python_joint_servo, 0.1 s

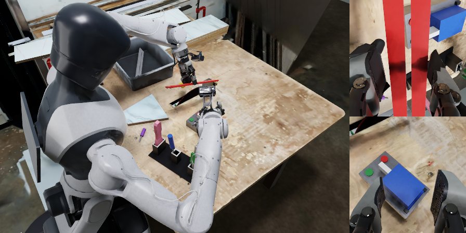R joints -19 -33 31 -109 -18 -11 38, 510 -88 216, 55 72 -43, 83 -55 14, 53. L joints 138 72 -115 -64 -96 7 -57, 555 138 179, 11 -50 -86, 17 -84 51, 44. Camera -51 -719 1037, 35 59 -73, 86 -51 0
right.servo_j([-0.330, -0.571, 0.545, -1.910, -0.319, -0.186, 0.656])
right.gripper.move(0.053)
left.servo_j([2.400, 1.251, -2.014, -1.108, -1.679, 0.121, -1.000])
left.gripper.move(0.044)

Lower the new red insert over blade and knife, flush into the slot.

right.servo_j([-0.282, -0.601, 0.557, -1.923, -0.204, -0.071, 0.800])
right.gripper.move(0.052)
left.servo_j([2.412, 1.320, -1.962, -1.086, -1.565, 0.150, -0.899])
left.gripper.move(0.000)
